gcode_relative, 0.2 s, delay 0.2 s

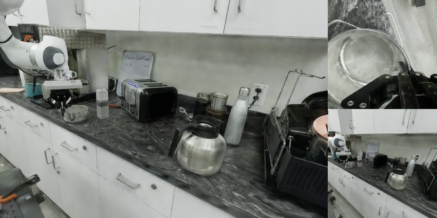R 391 355 43, -1 0 -100, -98 22 1, 4. Camera 128 -471 379, 74 58 -35, 64 -76 9

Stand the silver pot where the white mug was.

G91 G1 X0.3 Y0.2 Z0.3 A-0.2 B-0.2 C0.0 S37.5
